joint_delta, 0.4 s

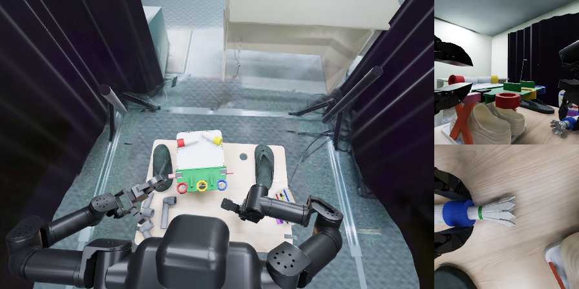R joints -52 -52 86 -128 -71 79 -35, 285 -193 19, 28 -2 -96, 92 -29 27, 43. L joints -21 86 -68 -112 -41 -9 47, 360 211 218, 61 -79 2, 1 -1 -100, 30. Camera 58 -46 1233, 44 1 -90, 5 -100 1

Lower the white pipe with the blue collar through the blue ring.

R463485467465351537411457 L500500500500500500500501
